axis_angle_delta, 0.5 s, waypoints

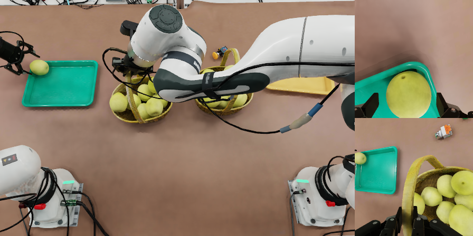R 363 198 278, 19 44 -88, 5 -90 -44, 20. L 552 707 54, 2 -42 -91, 93 -32 17, 89. Camera -53 20 938, 35 1 -94, -1 -100 -1

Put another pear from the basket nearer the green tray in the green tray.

right position: -0.2 -0.3 -0.7; rotation: -0.90 0.28 0.34 0.8; gripper: 0.0
left position: -8.5 -17.2 5.7; rotation: 0.48 -0.12 -0.87 28.1; gripper: 8.9
